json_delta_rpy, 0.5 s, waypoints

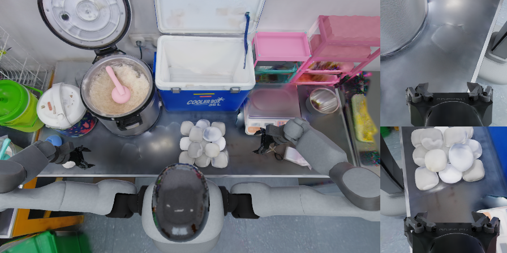R 294 -357 184, 7 33 -94, 98 -18 1, 92. L 220 499 117, 12 -33 -94, -91 -41 3, 84. Camera -12 -14 1308, 33 -1 -94, 1 -100 1

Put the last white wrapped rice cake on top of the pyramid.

{"right": {"rotation": {"roll": 0.1, "pitch": 0.0, "yaw": 0.1}, "grip": 0.90}, "left": {"position": {"x": -8.3, "y": 212.0, "z": -18.0}, "rotation": {"roll": 0.6, "pitch": -1.0, "yaw": 11.0}}}
